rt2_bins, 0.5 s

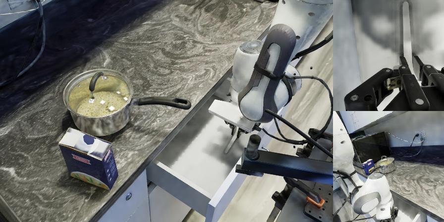R 417 -48 -158, -4 0 -100, 100 -4 -4, 15. Camera 226 634 699, 38 -55 -75, -83 -56 0

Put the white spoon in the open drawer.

0 128 128 128 127 126 128 254
